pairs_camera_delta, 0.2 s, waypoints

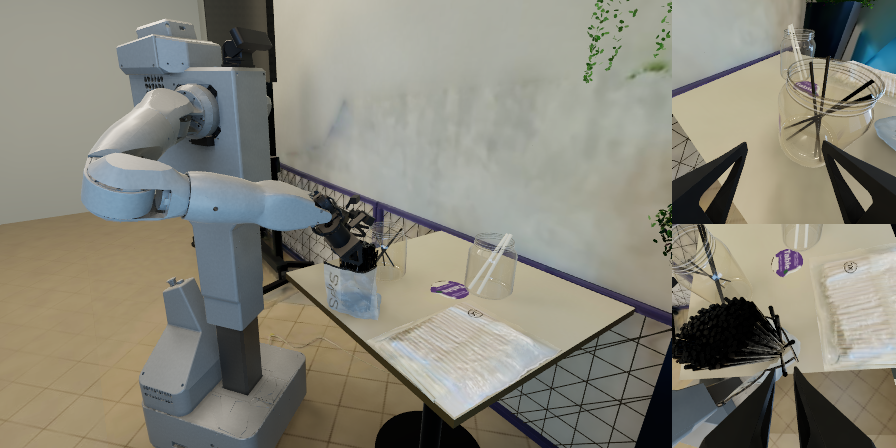R 56 98 1116, 48 63 61, 45 42 -79, 21. L 113 24 1513, 86 48 -17, -35 32 -88, 89. Camera 675, 0 -94 -34

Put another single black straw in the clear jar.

R: position x=+2 y=-1 z=+8 rotation rx=-0.2 ry=-0.2 rz=+0.0 grip=-17
